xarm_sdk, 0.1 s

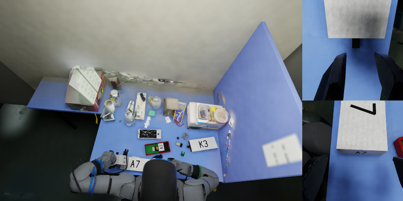R 116 25 53, 1 70 -71, 100 -1 0, 81. L 119 237 56, -1 -11 -99, -100 0 1, 35. Camera 6 42 1026, 50 2 -87, 8 -100 2
right.set_servo_cartesian([116.0, 25.0, 53.3, -179.8, -44.5, 89.2])
right.set_gripper_position(838)
left.set_servo_cartesian([119.5, 236.7, 55.9, 179.7, -6.5, -90.0])
left.set_gripper_position(364)

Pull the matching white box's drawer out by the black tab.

right.set_servo_cartesian([116.0, 25.0, 53.3, -179.9, -44.6, 89.3])
right.set_gripper_position(850)
left.set_servo_cartesian([121.6, 234.9, 56.1, 180.1, -6.4, -90.7])
left.set_gripper_position(351)
